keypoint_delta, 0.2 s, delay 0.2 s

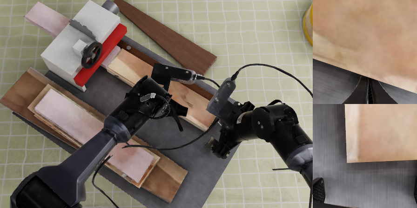R 151 822 241, -28 94 18, 57 2 82, 80. L 5 822 303, 8 96 26, 96 -1 -26, 0. Camera 934, 0 93 36, 100 0 0

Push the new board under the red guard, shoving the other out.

R504498499501500506496500498 L500499502504498503504499503
